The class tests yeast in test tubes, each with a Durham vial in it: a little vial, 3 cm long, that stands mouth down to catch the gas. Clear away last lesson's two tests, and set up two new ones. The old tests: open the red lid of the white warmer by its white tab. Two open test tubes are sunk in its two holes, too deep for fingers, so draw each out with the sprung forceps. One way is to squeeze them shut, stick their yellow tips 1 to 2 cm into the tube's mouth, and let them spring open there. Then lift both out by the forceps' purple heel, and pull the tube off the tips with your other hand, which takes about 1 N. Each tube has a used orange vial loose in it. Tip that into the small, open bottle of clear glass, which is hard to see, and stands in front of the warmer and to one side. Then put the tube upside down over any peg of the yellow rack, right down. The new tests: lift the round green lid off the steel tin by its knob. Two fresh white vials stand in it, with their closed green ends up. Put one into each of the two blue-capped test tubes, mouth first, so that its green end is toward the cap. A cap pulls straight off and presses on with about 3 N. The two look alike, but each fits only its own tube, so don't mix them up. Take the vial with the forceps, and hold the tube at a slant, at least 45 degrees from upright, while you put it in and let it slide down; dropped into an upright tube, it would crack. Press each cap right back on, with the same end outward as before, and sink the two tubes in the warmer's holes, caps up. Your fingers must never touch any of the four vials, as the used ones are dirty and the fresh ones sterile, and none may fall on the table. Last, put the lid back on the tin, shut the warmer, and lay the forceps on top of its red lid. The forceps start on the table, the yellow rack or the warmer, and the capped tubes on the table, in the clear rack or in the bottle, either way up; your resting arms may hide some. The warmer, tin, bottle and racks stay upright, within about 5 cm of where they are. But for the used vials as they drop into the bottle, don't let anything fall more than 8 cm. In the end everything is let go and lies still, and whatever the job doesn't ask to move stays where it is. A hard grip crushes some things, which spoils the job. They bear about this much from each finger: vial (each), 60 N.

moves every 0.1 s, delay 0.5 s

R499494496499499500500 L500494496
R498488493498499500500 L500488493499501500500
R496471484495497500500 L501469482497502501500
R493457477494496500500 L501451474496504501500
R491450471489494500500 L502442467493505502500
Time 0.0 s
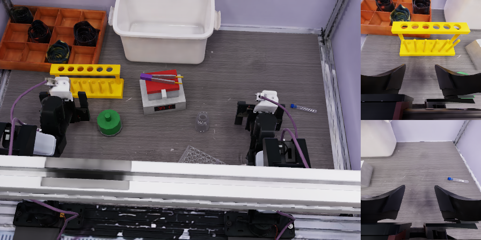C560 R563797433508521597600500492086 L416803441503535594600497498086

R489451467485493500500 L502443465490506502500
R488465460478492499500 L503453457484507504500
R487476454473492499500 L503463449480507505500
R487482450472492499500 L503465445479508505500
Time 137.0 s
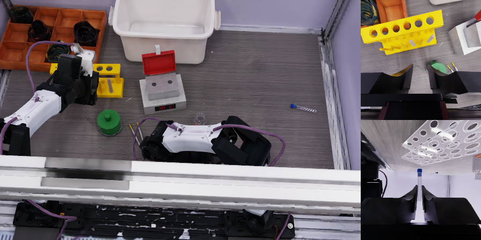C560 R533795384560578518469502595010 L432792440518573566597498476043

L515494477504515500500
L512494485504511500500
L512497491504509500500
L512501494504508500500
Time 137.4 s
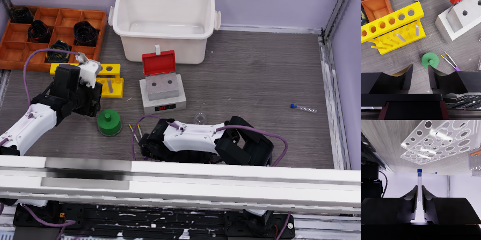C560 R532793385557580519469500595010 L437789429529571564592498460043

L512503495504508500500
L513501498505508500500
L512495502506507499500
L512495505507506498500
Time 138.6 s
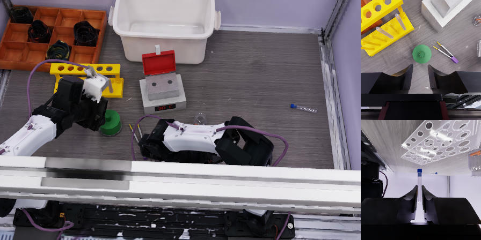C560 R532793384557580519469500595010 L441793421538571559585498448043

L505497503503503499500
L502498501
hold
hold
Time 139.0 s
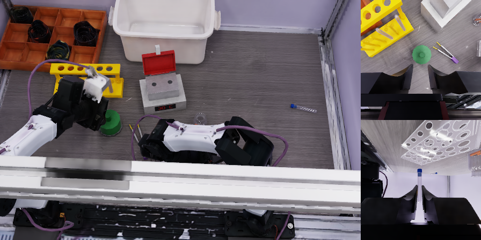C560 R532793384557580519469500595010 L442793422539571559585498447043

hold
hold
L500504501
L502506502
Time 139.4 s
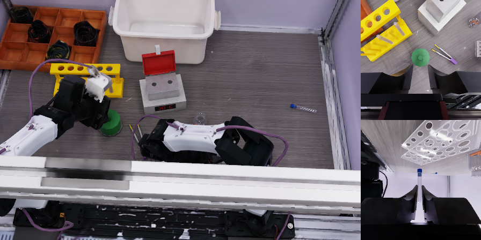C560 R532793384557580519469500595010 L443792423541568560583500444043

L504513506
L506517509
L507515509
L507512509
L506507510
L504506510502498500500
L503506508
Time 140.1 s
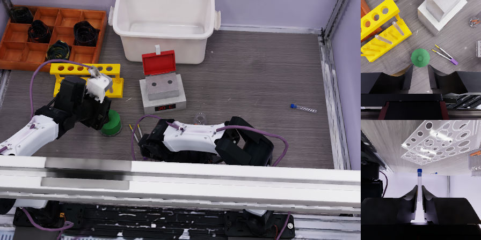C560 R532793384557580519469500595010 L444794423541569560583499444043

L502506507
L501507507501497500500
L500507507501497500500
L500507506501497500500
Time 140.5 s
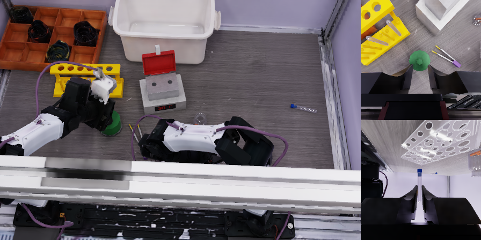C560 R532793384557580519469500595010 L446799425542569559582499443043

L499504505501497500500
L499502504500497500500
L499501504500497501500
L498502503500497501500
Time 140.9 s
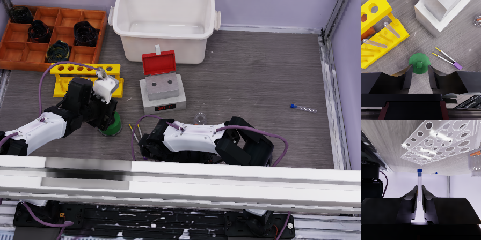C560 R532793384557580519469500595010 L447800426543569559581499442043

L498501503500497501500
L498500503500497501500
L498500503500497500500
L499500502500497500460
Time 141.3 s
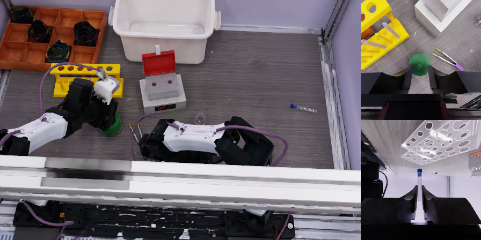C560 R532793385557580519469500595010 L447802427543568559581499442043

L500499502500498500460
L500499502500499500469
L500499501500499499482
L500499501500500499482
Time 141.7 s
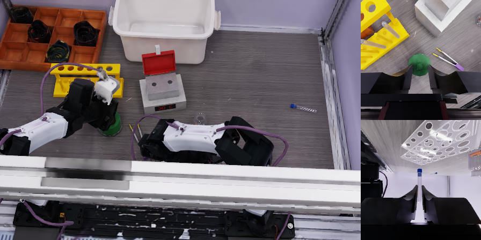C560 R532793385557580519469500595010 L447802427542568559582500442043

L501499501500500499482
hold
hold
hold
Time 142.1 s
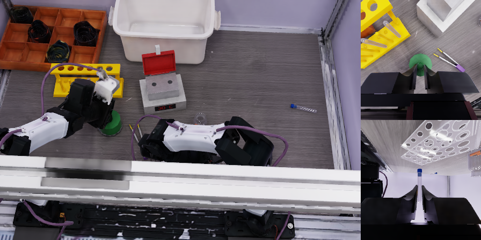C560 R532793385557580519469500595010 L447802427541569560583500444019

hold
L500498500
L500496500
L501492500
L501488500
L501482500
L501475501
L499465501501499500490
L496457501
L483455504502493500490
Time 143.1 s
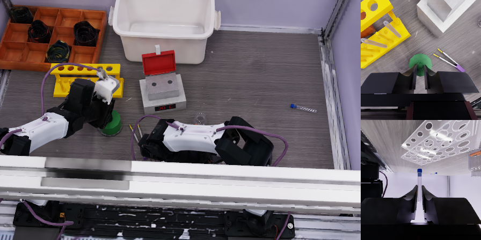C560 R532793385557580519469500595010 L447802428541569560583500444019

L470460507501487500490
L449482511499477501490
L435500516498470501490
L436521515498469501490
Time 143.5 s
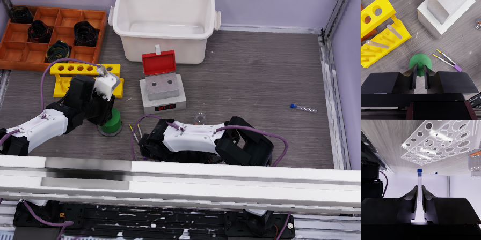C560 R532793385557580519469500595010 L447798428540569560583499444019

L442536513499472501490
L461541507499480501490
L475535506500487501490
L487520507503493500490
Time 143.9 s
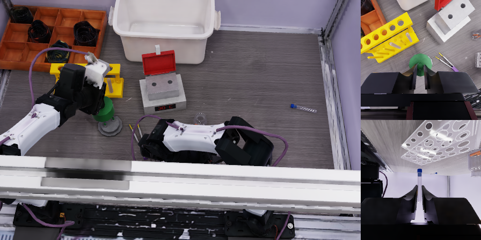C560 R532793385557580519469500595010 L440788432534568566589499455019

L492511508506496500490
L493509506505497500490
L494508503503497501490
L494504502502498501490
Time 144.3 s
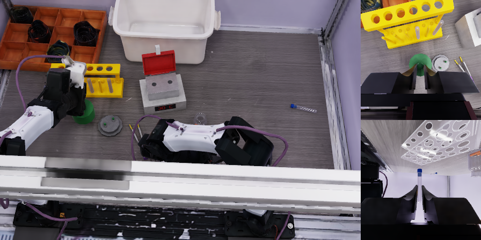C560 R532793385557580519469500595010 L424799434515571568598499479019

L493502501502498501490
L494502500
L493503499
L493503498
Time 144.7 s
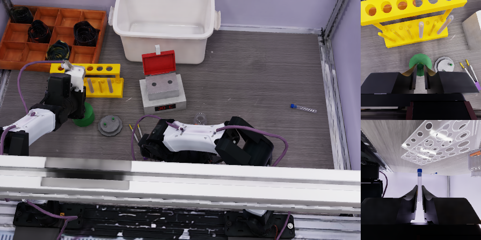C560 R532793385557580519469500595010 L424803436514570570598499482019

L494503498
L496501499
L498500499
L498500499
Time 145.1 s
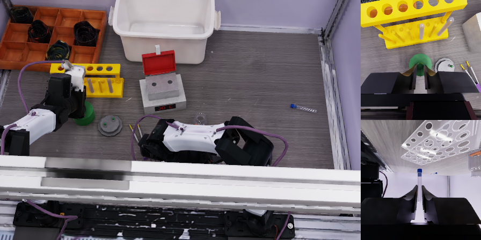C560 R532793385557580519469500595010 L424803437514569571598499482019

hold
hold
hold
hold
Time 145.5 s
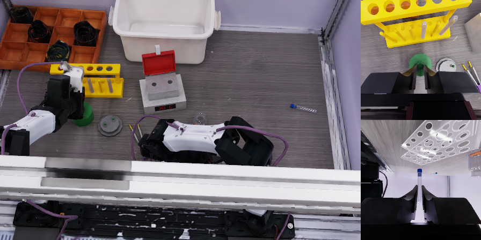C560 R532793385557580519469500595010 L422804437513569572599499483019

R498499501504499504490 L500500499500500500525
R496498502508498508490 L500500499500500500525
R491495505518496518490 L500500499500500500523
R488491508527494527490
R483487511535494536490 L501493498
R478487514538495541490 L501489495
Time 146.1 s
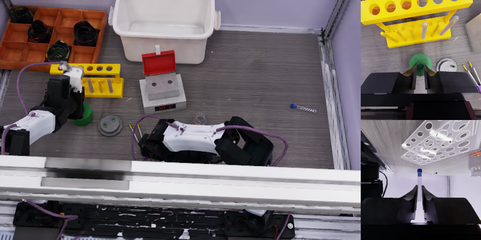C560 R531793385557580519469500595010 L422804437512568572599500484019

R473488516539498544490 L505481487499502498500
R469489518538501546490 L509476479496503495500
R464488518536504549490 L530475468489507485487
R461485518535506552490 L551474460483511476487
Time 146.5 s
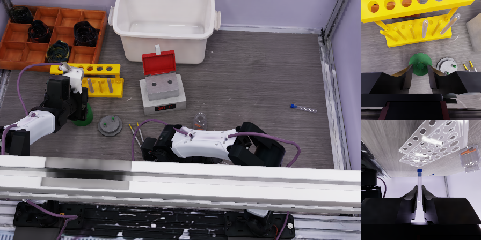C560 R530793384544584532465483592010 L422805436512569572599500484042

R457483516533508556490 L572475455476515467490
R455481514531510558490 L584476450470517462500
R451480513527512562490 L590477444463517461500
R448478512523513565490 L594476440458516460500
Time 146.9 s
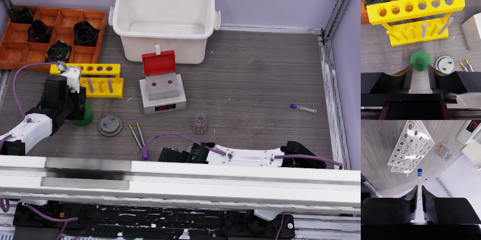C560 R527791385509580560472445579010 L422799433513568573599499484041

R444478511518514568490 L594477438453515463500
R442479510514514570490 L591476437449515466500
R441484511508513572490 L577480448456511473500
R442489513503513575490 L565483460463509479500
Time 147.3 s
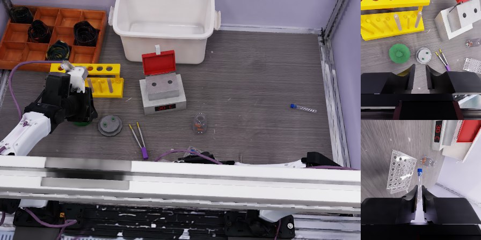C560 R518792387480559578502421561010 L438791423538571559592471475030

R450490514499510569490 L546488474475505486500
R457489513497508564490 L534490487485503490500
R469483512498506552490 L523489496492502492500
R480476509499504540490 L517488499496502493500
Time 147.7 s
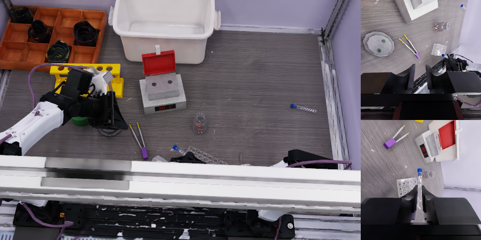C560 R506794389466536587541422548010 L464787408567570524574436481030

R487472505501502530490 L514490499496502494500
R492477503501501522490 L513491498497503495500
R495482503501501516490 L512492497496503495500
R497486503500501513490 L511492497496504496500
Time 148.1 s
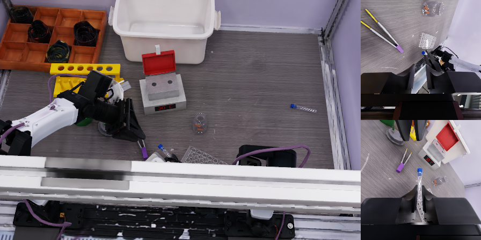C560 R494800391461522589571445545010 L475787400575566506567426494030

R497488503500501510490 L510493497497503496500
R498490502501500507490 L507493498499502497500
R498492501501500505490 L503496497
R499494500501500503490 L501498499
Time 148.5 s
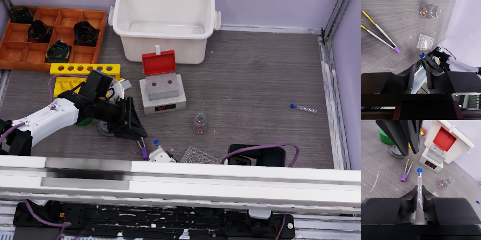C560 R490796392459515590582461543010 L476786401576565507565424496030

R499496500
hold
hold
hold
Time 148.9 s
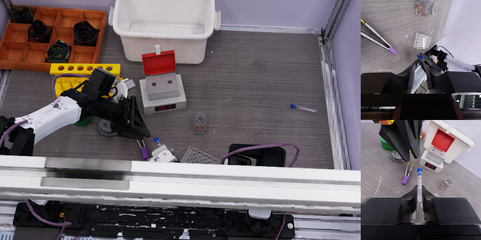C560 R490794393460512591585468542010 L479785401578562503562422496030

hold
L502501501501500501493
L506502500501500502493
L511504501501500502495
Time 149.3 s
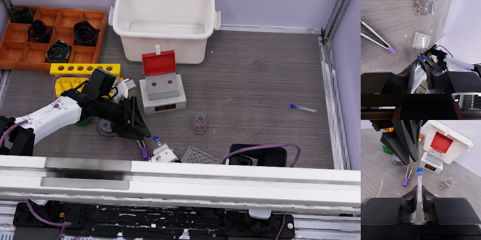C560 R490793393459510591586470542010 L479784400578562502562422497030

L513506502502500503500
L511510505501498503500
L507511506501497504500
L505511507501497503500
L505511506501497503500
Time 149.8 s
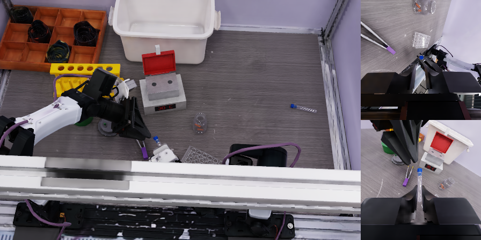C560 R490793393459510591586470542010 L480784400579562502562421495024

L506512506501497503500
L505512505501497503500
L504512505501497503500
L503512505500497503500
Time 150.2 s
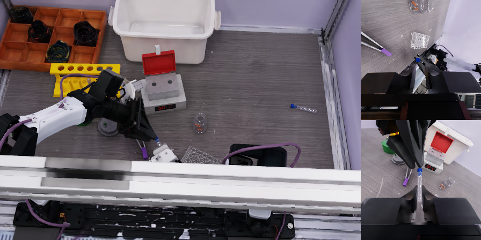C560 R490793393459510591586470542010 L484784399579562501562421494024

L501512505500497504500
L500512505500498504500
R499498500 L500510504501498503500
R499498500 L499509505501498503500
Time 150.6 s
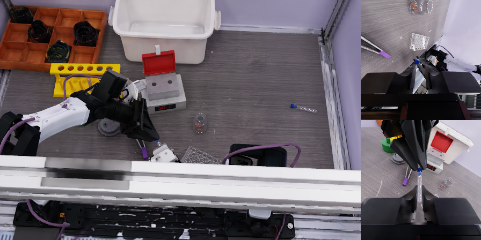C560 R490793393459511591585469542010 L486785399579562501562421493024

R499498500 L499508505501498503500
R499498500 L499508504501498503500
R499498500 L499507504501498503500
R499498501 L500505503
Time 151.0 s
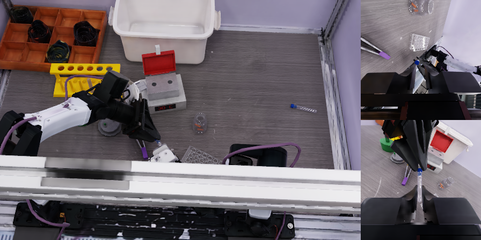C560 R490794393460511591585468541010 L487786399578562501562422494024

L499503501500499501476
L499502500500500500476
L499501499499500500485
L500500498499501500489
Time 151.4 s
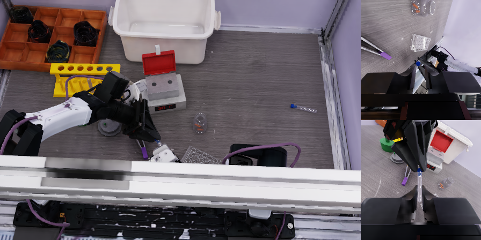C560 R490794393460511591585468541010 L486787400578563502563423495024

L500500498499500500489
L500500498499500500489
hold
hold
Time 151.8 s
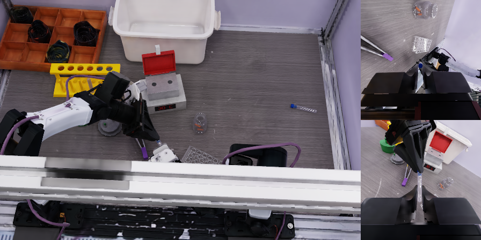C560 R490793393460510591586469541010 L486788401576564504564424495011

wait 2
L498499501
L497498503
L495496506
L494494508
L493493509
L493492511
R502502500 L493492512
R503502500 L492491515503500499490
R504503500 L493492514503500499490
R504504500 L493492515504499499490
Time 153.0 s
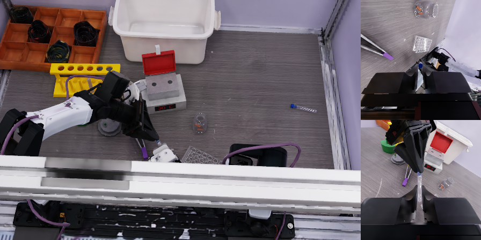C560 R490793393460510591586470542010 L486788401576565503565424496011

R505505500 L493492516504499499490
R504504499 L494493514504500499490
R503504499 L496495509504501500490
R503503500 L497498505
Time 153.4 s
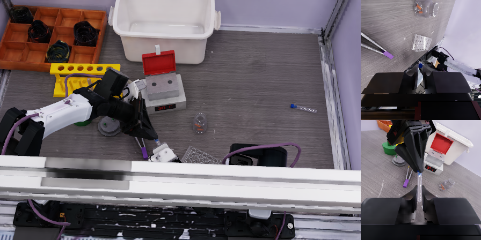C560 R489792393459509591586471542010 L485787401576565500565424498011

R503503500 L496499504
R503502500 L496499504
R503502499 L496499503
R502502499 L497499503
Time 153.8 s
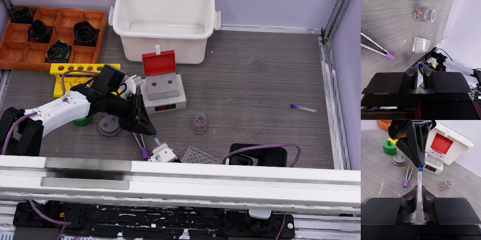C560 R489792393459510591586470542010 L484785405577564503564423497011

R502502499 L497500502
R500501499
hold
hold
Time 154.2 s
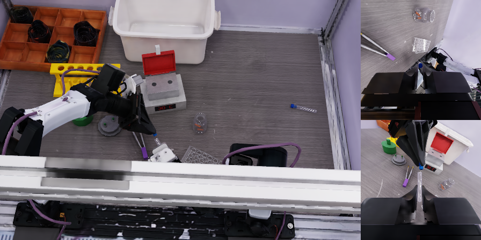C560 R489793393459510591586470542010 L484785405577564503564423496011

hold
hold
hold
L503503502505502501490
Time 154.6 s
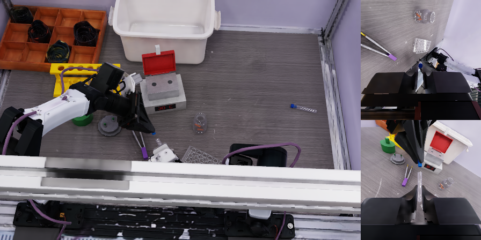C560 R490793393460510591586469541010 L483785406577564503564424494011

L504507505510505502490
L507517513523510505490
L509525521535514508490
L512531529546518511490
L513533533552520513490
L511536536554520515490
L509539538555519516490
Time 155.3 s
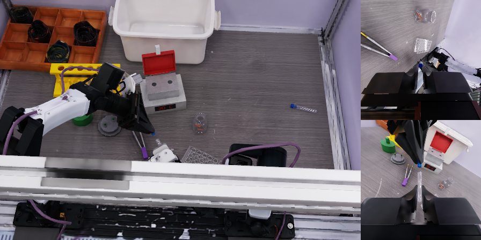C560 R490793393460510591586469541010 L483786406576565503565424491011

L506541536553517517490
L506539536550516517490
L505531530540512513490
L504523526531508509490
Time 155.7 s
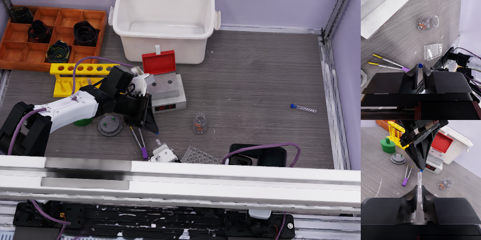C560 R490793393460510591586469541010 L486794412572568514566440454011

L501518518521503504490
L501516511514501502490
L500513505509500501490
L501510502507499500490
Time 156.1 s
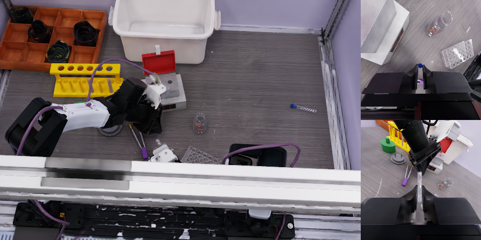C560 R490793393460510591586469541010 L488807419565570530560478423011

L500506500505499500490
L500505499504499500490
L500504498503499500490
L499505497503498500490
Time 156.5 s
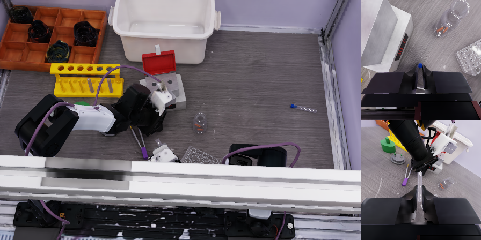C560 R490793393460510591586469541010 L488814424563568538555495417011

L499505497503498500490
L498505497
L499504497
hold
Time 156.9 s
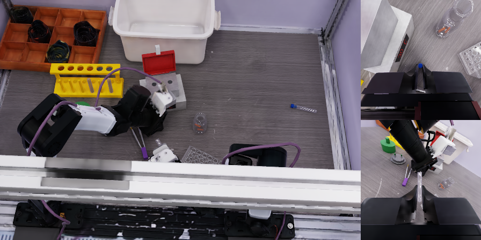C560 R490793393460510591586469541010 L489814425563566540555497417011

hold
hold
hold
hold
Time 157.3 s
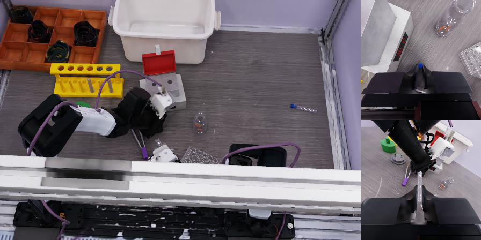C560 R490793393460510591586469541010 L489816425563566541555499417011

hold
L500500499499500500519
L500500499499500500519
L500500499499500500517
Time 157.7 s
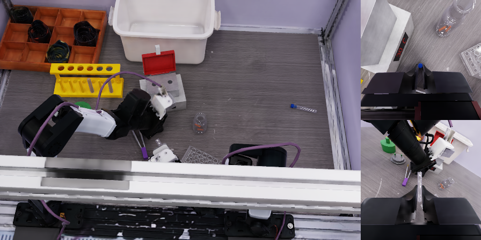C560 R490793393460510591586469541010 L489816425563565543556500417011

hold
hold
hold
hold
L496496499
